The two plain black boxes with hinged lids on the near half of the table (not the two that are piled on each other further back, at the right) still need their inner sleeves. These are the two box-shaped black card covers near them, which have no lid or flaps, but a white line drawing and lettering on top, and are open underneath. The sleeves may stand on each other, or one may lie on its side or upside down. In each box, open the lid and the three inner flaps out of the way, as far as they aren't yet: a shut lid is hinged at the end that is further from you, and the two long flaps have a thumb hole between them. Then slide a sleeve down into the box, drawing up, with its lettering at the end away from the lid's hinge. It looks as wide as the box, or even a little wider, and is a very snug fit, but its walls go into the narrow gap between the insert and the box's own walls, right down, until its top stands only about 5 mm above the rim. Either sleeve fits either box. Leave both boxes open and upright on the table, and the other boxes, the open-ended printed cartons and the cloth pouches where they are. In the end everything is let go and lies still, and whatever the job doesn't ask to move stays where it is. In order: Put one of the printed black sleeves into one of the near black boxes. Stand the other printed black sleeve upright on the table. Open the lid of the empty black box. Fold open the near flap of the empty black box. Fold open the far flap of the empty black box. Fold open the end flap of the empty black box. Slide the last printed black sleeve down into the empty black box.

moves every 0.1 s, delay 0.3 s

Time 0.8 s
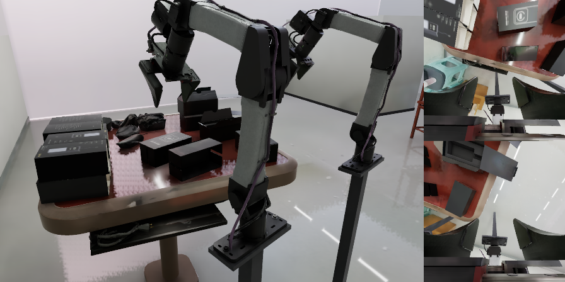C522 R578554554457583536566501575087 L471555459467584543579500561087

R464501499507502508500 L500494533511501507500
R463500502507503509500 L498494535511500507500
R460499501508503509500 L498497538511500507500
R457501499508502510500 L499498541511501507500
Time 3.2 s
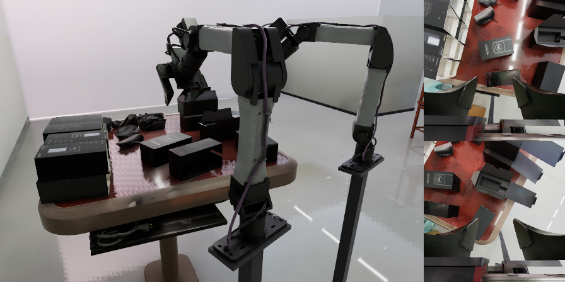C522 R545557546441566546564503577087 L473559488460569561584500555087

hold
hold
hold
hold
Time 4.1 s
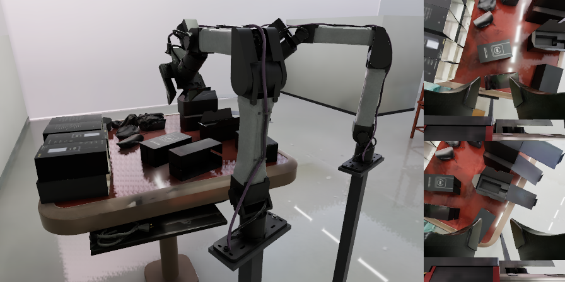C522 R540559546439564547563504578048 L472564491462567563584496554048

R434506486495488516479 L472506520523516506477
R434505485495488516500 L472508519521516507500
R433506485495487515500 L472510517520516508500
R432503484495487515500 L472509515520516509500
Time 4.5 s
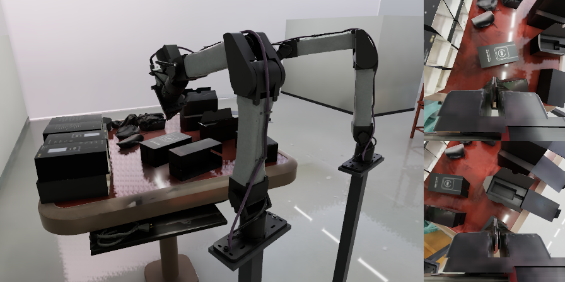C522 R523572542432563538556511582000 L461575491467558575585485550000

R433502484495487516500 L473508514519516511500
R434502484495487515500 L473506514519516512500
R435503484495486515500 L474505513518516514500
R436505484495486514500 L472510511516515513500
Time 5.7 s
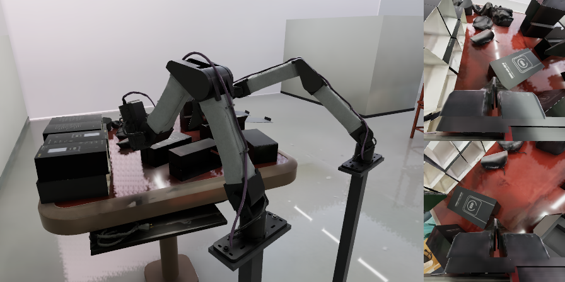C522 R475599532415552510530531590000 L440595496480528594595483525000

R491481496499496506500 L496488500502502504500
R493487497499497504500 L497490501502501503500
R497494498499498502500 L498492501
L499496500
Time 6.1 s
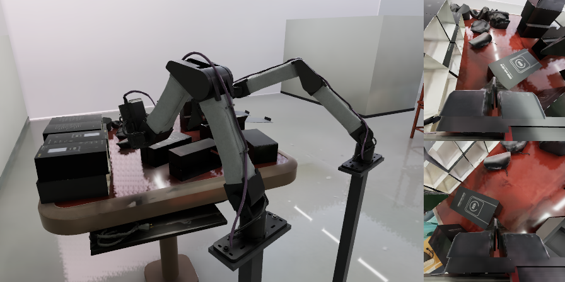C522 R473595531413549508527532591000 L441594497483525595597486521000

R500503500 L499497500
R500503501 L499497500
R500503502 L499497500
R501503502 L500498500
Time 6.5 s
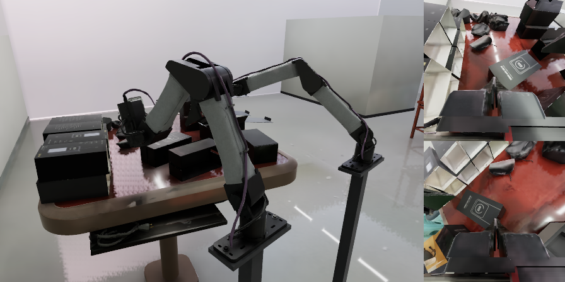C522 R472593530412547506524534591000 L440592497483524596597487520000

R501503501
R500502500
R500502500
R501502501
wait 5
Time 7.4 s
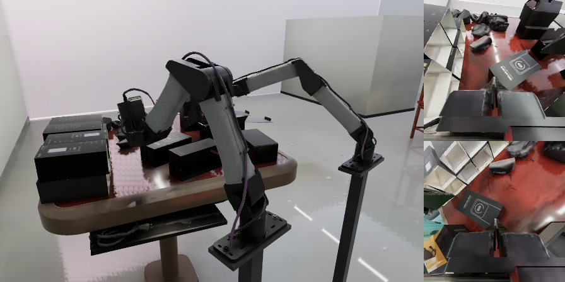C522 R472594530412547506524534591000 L440592497483524596597487520000

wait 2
R501510500
R501517500
R501521500
R502526500
R502526500
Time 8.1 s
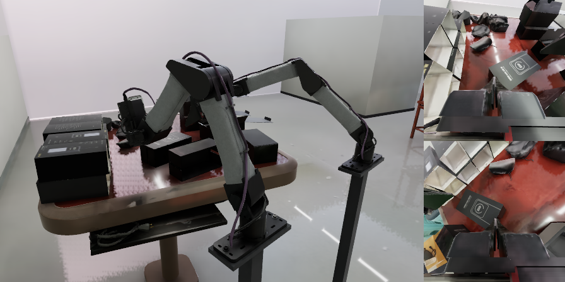C522 R471594530412546506524534591000 L440591497483524596597488520000

R502524500
R502522500
R501520501
R502518501
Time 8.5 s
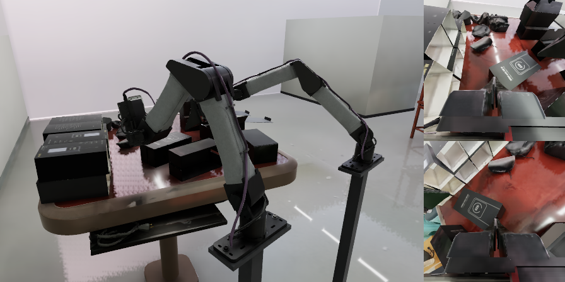C522 R471598530412546506524534591000 L440591497483524596597488521000

R502520500
R503522499
R503522499
R504520500
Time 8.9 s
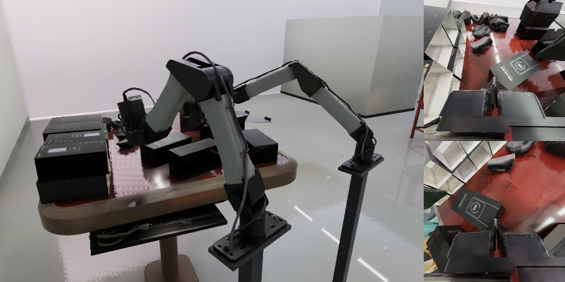C522 R471600530411546506524534591000 L440591497483524596597488521000

R504517500
R503514500
R503513500
R503513500
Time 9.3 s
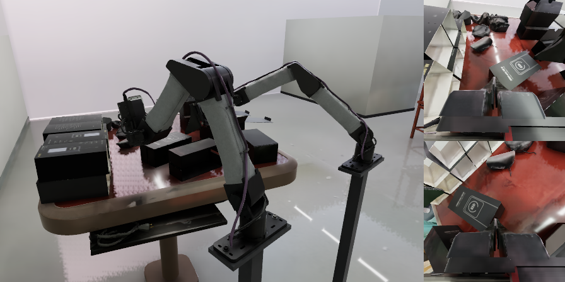C522 R471602530411546506524534591000 L440591497483524596597488521000

R503513500
R503513499
R503510499
R501504500
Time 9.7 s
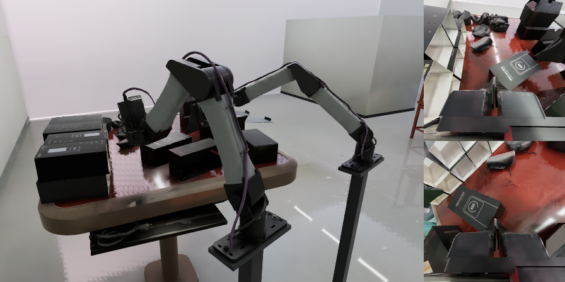C522 R471603530411546506524534591000 L440591497483524596597488521000

hold
R499497501
R499497500
R499497500
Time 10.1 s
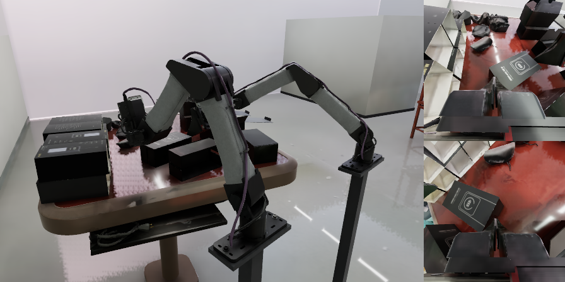C522 R472606530412548506524534591000 L440591497483524596597488521000

R499497500
R500497500
R500497500
R500498500
R500497500
R500498500
R499497500 L500510499
R499496499 L499518500
R499497499 L499526500
R499498499 L499533500
R499498499 L499534500
R499498499 L500536499498500498500
R498498498 L499531499
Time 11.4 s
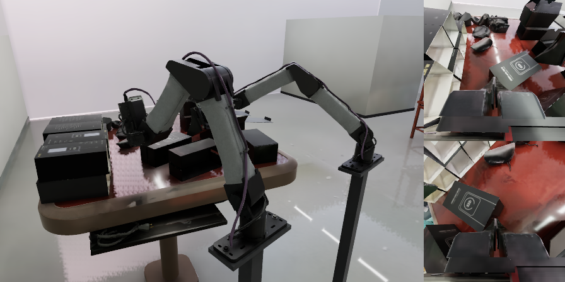C522 R472606530412548506524534591000 L440592497482522596597489521000

R498498499 L499527500
R499499499 L500525499498499497500
R499499499 L500523499498499497500
R497500497500500499500 L502520501498499497500
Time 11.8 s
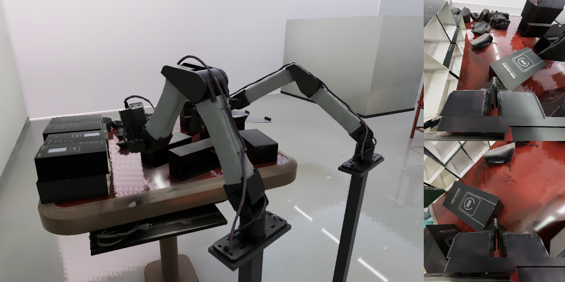C522 R472606530412548506524534591000 L440598497482523596597489521000

R496501496 L504518503498500498500
R496501496 L503519503
R497504495 L504518503
R497507495 L506518505
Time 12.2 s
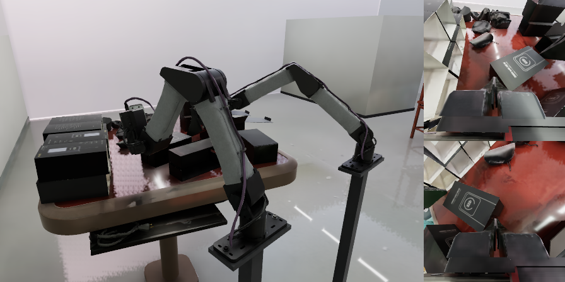C522 R471605529412547506524534591000 L439598497481523596597489521000

R496507495 L509518507
R496507494 L511517509
R499507496500501497500 L509517507
R501508498500501497500 L505515504
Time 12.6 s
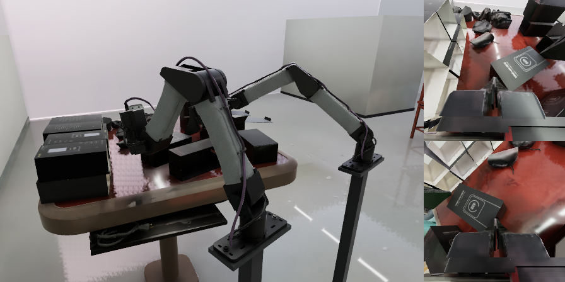C522 R469604528411546505523534591000 L440598497481523595597489522000

R502508497500500497500 L506515503
R502508497500500497500 L506515503
R502508498500500497500 L506515503
R502508498499500497500 L506515503
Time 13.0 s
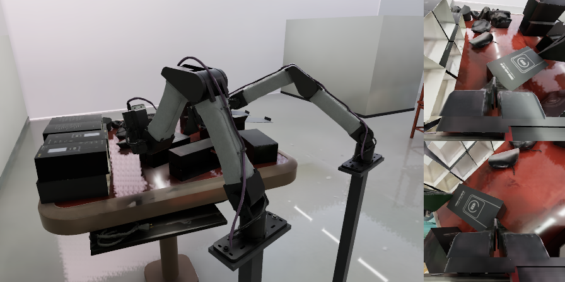C522 R469604527411546506523534591000 L440599498480524595597490523000

R502507498499500497500 L506515503
R501506498 L505514503499501497500
R501504497 L505511502
R500501497 L504505501
R499499497 L503501501
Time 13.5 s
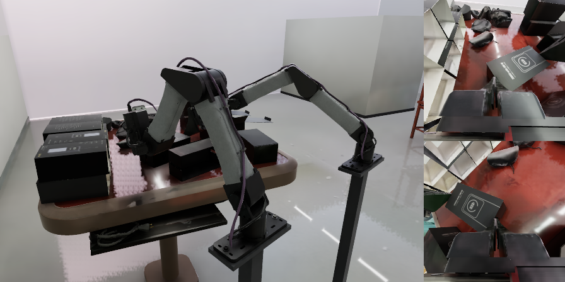C522 R469606528412548507525533591000 L441601499480524595597489523000

R499498498 L503500501
R499498498 L503500501
R499498498 L503500501
R499499498 L503500501
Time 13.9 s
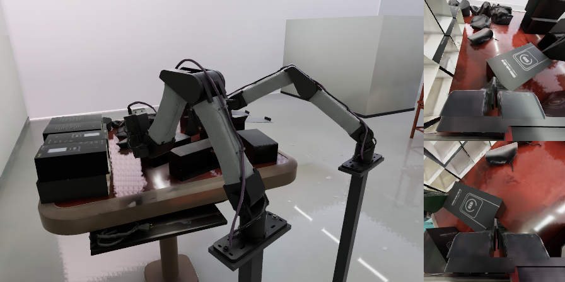C522 R469607528413548507526533591000 L441603499480525595596488523000

R499498498 L502500501
R499498498 L502500501
R499498498 L502500501
R499499498 L502500501
R499499498 L502500501
R499499498 L502500501
R497497497 L503498502
R494495495500499502500 L503496503501502500500
R494495495 L503496503
R495495495500498503500 L503496503
R496495494500498502500 L503496503
R496495494500498502500 L503496503
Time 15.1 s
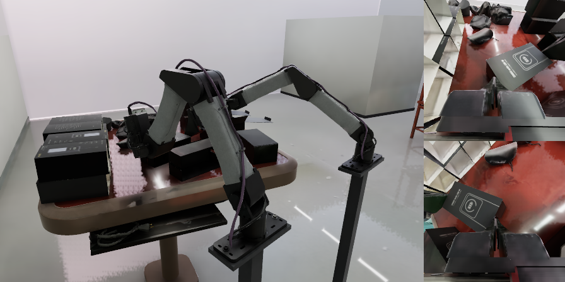C522 R469607528413549508526533591000 L441603499480525595596488523000

R496495494500498502500 L503496503
R496495494500498503500 L503496503
R496495494500498502500 L503496503
R496495494500498502500 L503496503
R496495494500498502500 L502496503
R497495494500498502500 L502496503
R497496494 L502496503
R497496494 L502496503
R497496494 L502496503
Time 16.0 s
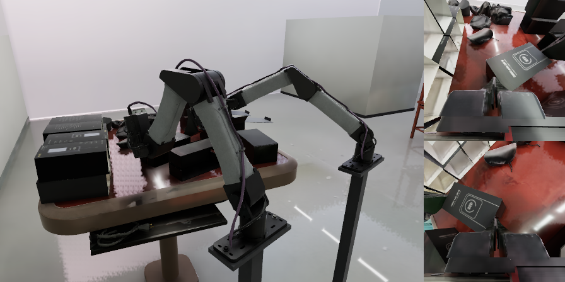C522 R469607528413549508526533591000 L441603499480525595597488523000

R497496495 L502496503
R497496495 L502497502
R497496495 L503498502
R498496495 L503499501
R498496495 L503499501
R498496495 L502499501
R498496495 L503499501
R498496495 L503499501
R498496495 L502499501
R498496495 L503499501
R498496495 L503499501
R498496495 L503499501
R498496492499498500500 L505495503501503499500
R498497489499498498500 L507491504501504497500
R498492488499497497500 L508488503501504496500
R500490486499497496500 L509488502501504495500
R502480485499496497500 L511484500500504495500
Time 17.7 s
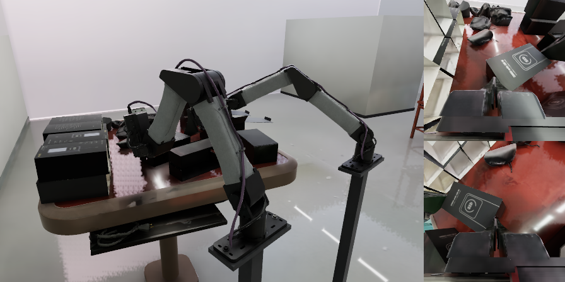C522 R468606529413548509527532591000 L440601499480524595597488523000

R502468485499496500500 L511478500500504495500
R501469485499496501500 L511478499500503496500
R511468490499497501500 L518471505500503497500
R522467494498497499500 L526466511500504498500
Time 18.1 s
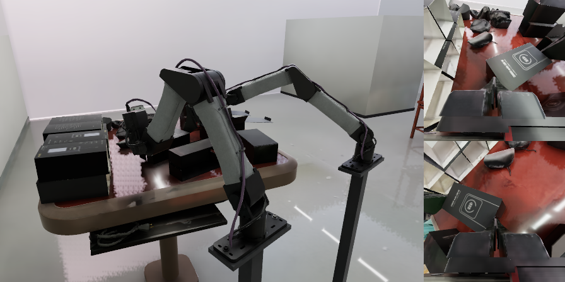C522 R468602529414551509528531591000 L440599500481523595596486522000

R531458498498497499500 L534459517500504498500
R537448503498498500500 L540454521501504499500
R538442504498498502500 L541454522500504499500
R538442502498497502500 L540459520500504497500
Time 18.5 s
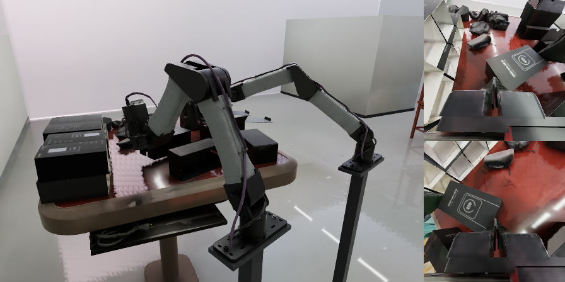C522 R472600530416553510530530590000 L443593501483524596597485521000

R538445499498496502500 L538464518498503496500
R538448498498496501500 L539468516498502496500
R538450497497495501500 L539469516497502496500
R538451498497495502500 L539468516497502496500
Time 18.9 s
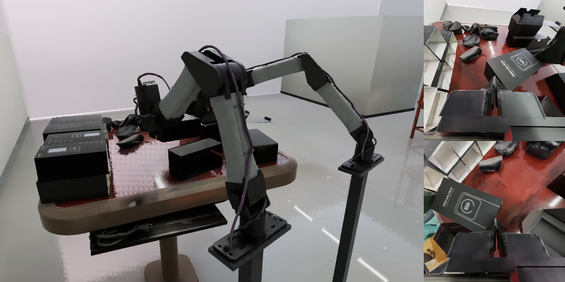C522 R481587537416553514534530589000 L453578508487520597598487516000

R535450499497495503500 L535475520497503495500
R531449500498495504500 L532484522496503495500
R524456496498495504500 L525493518495503495500
R525461499498495503500 L526495522496503495500
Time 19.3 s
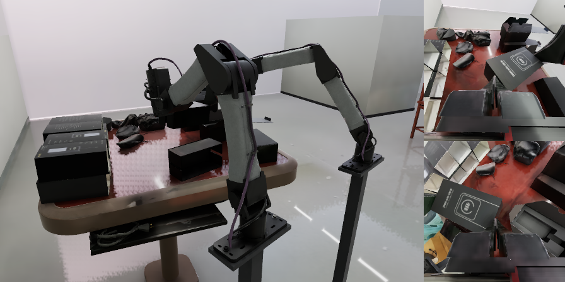C522 R491576543417553518538529588000 L462568515490520597598486513000

R528462503497495503500 L527494528496504496500
R523466498497495503500 L523499524497503496500
R526472501497495503500 L526503529497504497500
R529479502498496503500 L526507532497504497500
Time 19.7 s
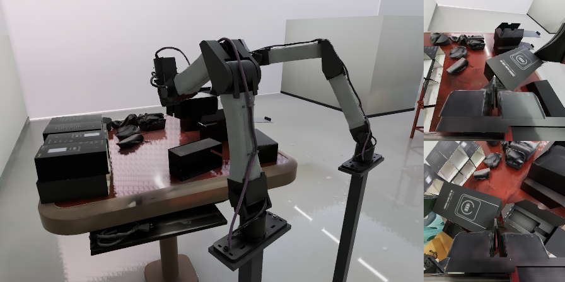C522 R497570549418553521541528587000 L467562521493521598598484510000

R525482497497495503500 L522509528497503497500
R528483500497495503500 L526512530497504497500
R526483502498495504500 L526511532497503497500
R522486497497494503500 L522508528498502498500
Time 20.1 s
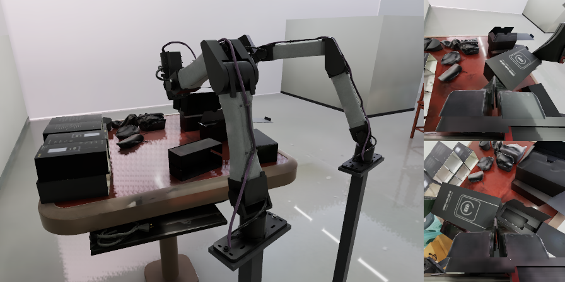C522 R504567558419553526546527585000 L474560530499520598599484504000

R525487501497495503500 L525507531498503498500
R527488502497495503500 L527506533499504498500
R524489497497495502500 L523506529499503498500
R526489500497495502500 L528507531499504498500
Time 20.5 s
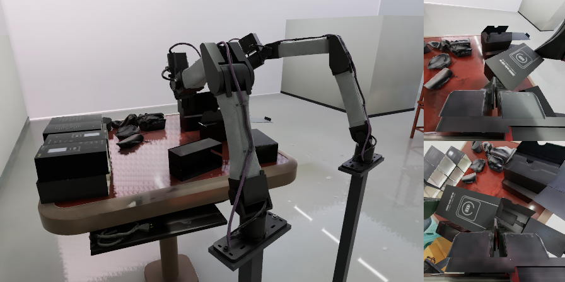C522 R509565564420553530548526584000 L479561538503521598598482501000

R527490501497495502500 L528506533499504498500
R524492497496495502500 L525504529499503499500
R524491500497496503500 L528508530499503499500
R522492502498496504500 L528510530499503499500
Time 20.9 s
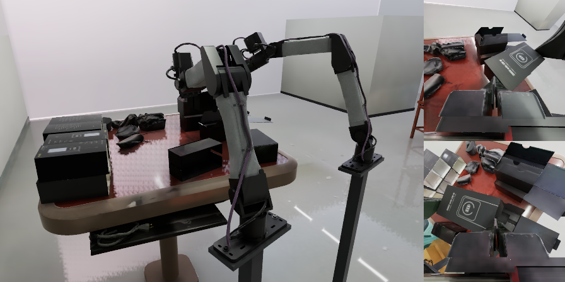C522 R516565571422553533551525582000 L483561547508521598598481496000

R523497503498496504500 L525511532501503500500
R522502504499497503500 L522514531502502500500
R515500496499496503500 L516512521
R510500492499495503500 L510513514
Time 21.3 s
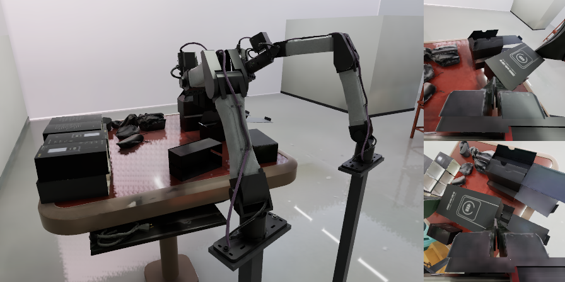C522 R523565579423552536555525580000 L489562556512520597598481492000

R508499490499495504500 L506512510502498501500
R508500491499496504500 L506513509502498501500
R509500490498496503500 L506514508502498501500
R510500490498496502500 L505514507502497501500
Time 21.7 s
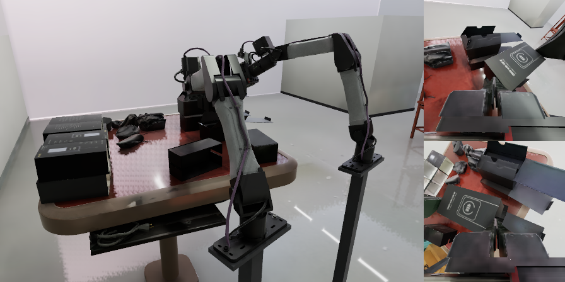C522 R525569581424553538556524579000 L491567559514521597597480490000

R510501489497496501500 L505514506501497501500
R511503489497497501500 L504515506501497501500
R512504489497497500500 L503516506501497501500
R512506490497497500500 L502517505501497501500
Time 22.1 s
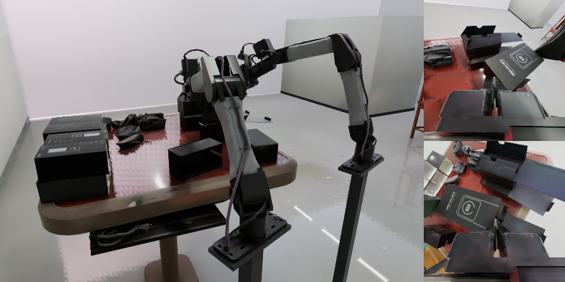C522 R525571582423552538556524580000 L491568559514521597597480491000

R513506490497497499500 L502517505501497501500
R512504490497497499500 L501514505501497502500
R512502490497497500500 L501512506501497502500
R512501490497497500500 L501511506501497502500
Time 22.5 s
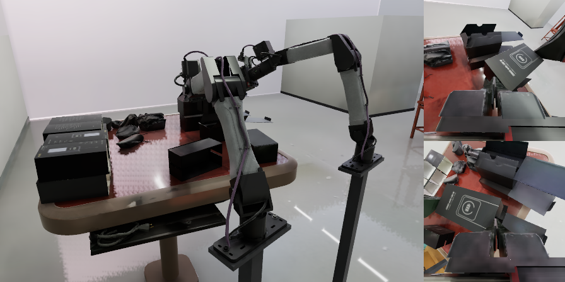C522 R525573582423552538556524579000 L491570559514521597597479491000

R512501490497497500500 L501511506501497502500
R512500490497497500500 L501510505501497502500
R512499490497497500500 L502510505501497502500
R510498491497497500500 L501509504501497502500
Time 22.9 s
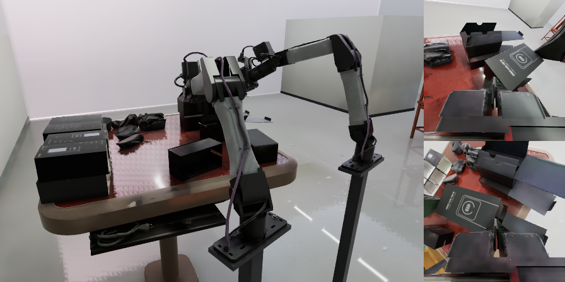C522 R525574582423552538556524579000 L491570559514521597597479491000

R507496493 L500506503501497501500
R504498495 L499504502
R503503496
R503506499
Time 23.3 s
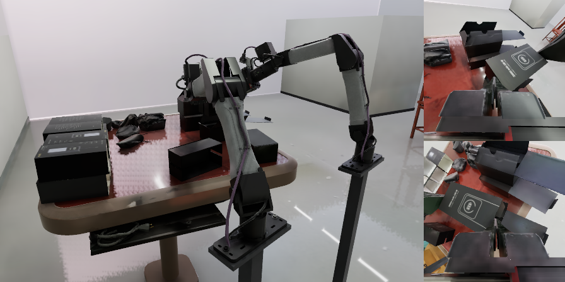C522 R527573580422552535554526580000 L492573560511521597598480493000

R503506501499502498500 L501501499
R503505501
R502504502
R502503502
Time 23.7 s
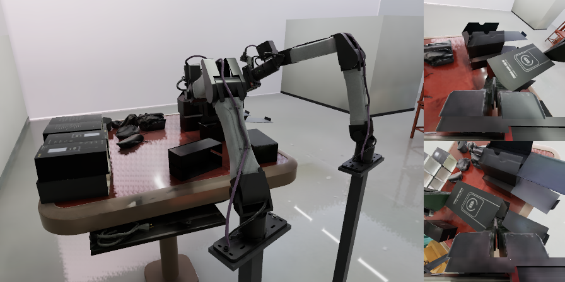C522 R527573579421552533552527581000 L491573561510520598598481494000

R502502502
R502502502
R502502502
R501502502
R501501502
R501501502
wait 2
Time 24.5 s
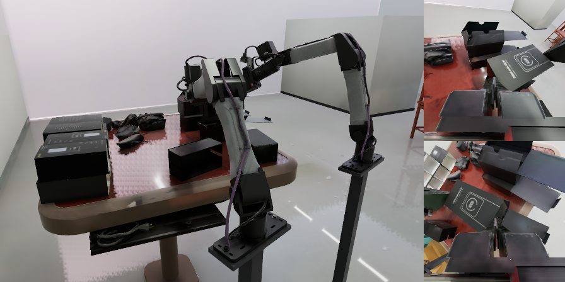C522 R528573579422553533553527581000 L491573561510520597598481494000

hold
hold
hold
hold
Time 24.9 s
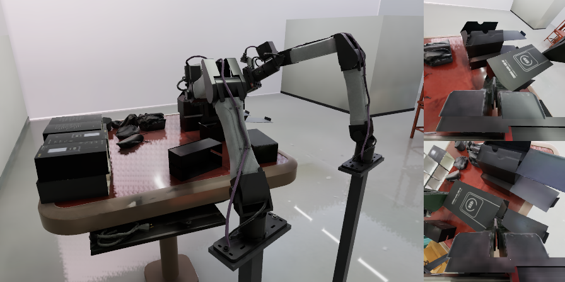C522 R528574579422553534554526580000 L492573561511520597598481493000

R499503500497498498500 L500501500498498499500
R500506500495496496500 L501502499496497498500
R499506501494495495500 L501501499495496497500
R496504504493494496500 L500498499495494496500
R494508507493493497500 L499496500495493496500
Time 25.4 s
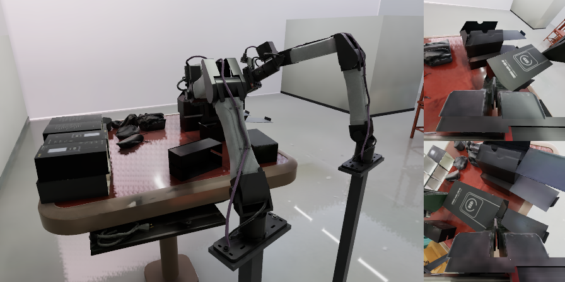C522 R529575578424555534554527580000 L492574560511521597598480493000

R494512508493493496500 L498493500496493496500
R495515507495493497500 L498496501497494497500
R494514507496493498500 L497498502499494498500
R494513505497494499500 L496498502500495499500
